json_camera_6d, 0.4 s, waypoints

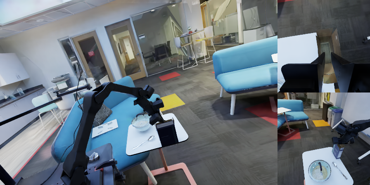R 141 168 805, 70 68 21, -8 36 -93, 13. Camera 623, -29 -90 -33
{"arm": {"position": [0.141, 0.168, 0.805], "rotation": [0.706, -0.638, -0.308, -0.076, 0.365, -0.928], "gripper": 0.013}}

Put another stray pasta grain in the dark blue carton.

{"arm": {"position": [0.080, 0.105, 0.827], "rotation": [0.698, -0.447, -0.559, -0.264, 0.565, -0.782], "gripper": 0.014}}
